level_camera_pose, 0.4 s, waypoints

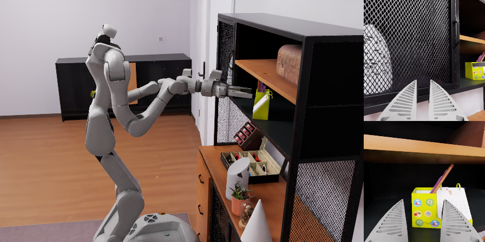R 334 481 1723, 99 9 -15, -15 0 -99, 92. L 209 523 2093, 96 -11 -26, -26 -1 -96, 29. Base. Camera 1039, 0 34 94, 100 0 0
R584620681599509485485500401092 L552631773596489474474499404029 B500500500

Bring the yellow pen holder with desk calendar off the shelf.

R592621679597509478478500402092 L552631773596489474474500404030
